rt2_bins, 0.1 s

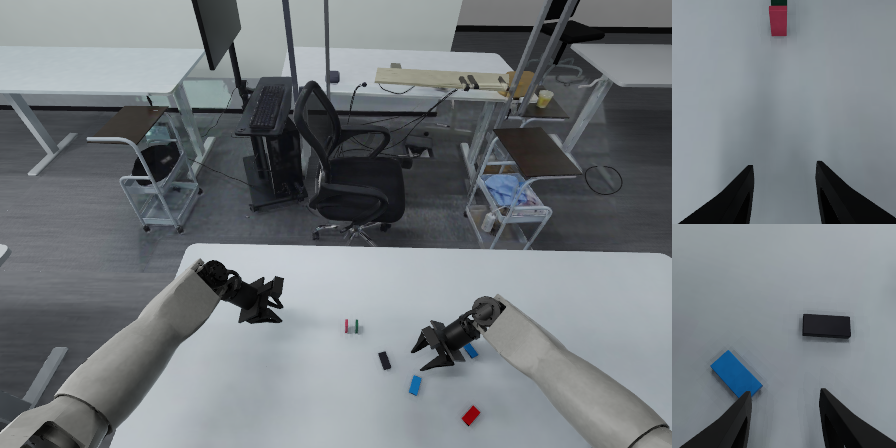R 481 -153 49, -24 68 -70, 95 33 0, 43. L 575 208 105, -1 -64 -77, -100 1 0, 38. Base. Camera 159 61 887, 68 0 -73, 0 -100 0

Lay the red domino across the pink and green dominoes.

0 124 119 126 121 124 132 126 128 128 128 128 128 128 145 128 128 128
